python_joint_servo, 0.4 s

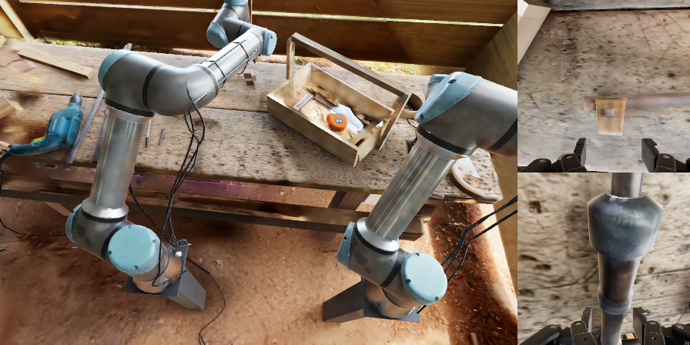R joints 64 -59 96 -95 -109 -194, 456 -531 28, -60 -7 -80, -6 -99 14, 48. L joints 68 -43 56 -116 -90 -22, 841 172 125, 21 -8 -97, 0 100 -8, 62. Camera -180 44 963, 50 3 -86, 9 -100 2
right.servo_j([1.115, -1.026, 1.672, -1.655, -1.902, -3.389])
right.gripper.move(0.048)
left.servo_j([1.194, -0.744, 0.975, -2.029, -1.575, -0.381])
left.gripper.move(0.062)

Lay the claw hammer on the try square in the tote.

right.servo_j([1.112, -1.014, 1.679, -1.674, -1.903, -3.389])
right.gripper.move(0.001)
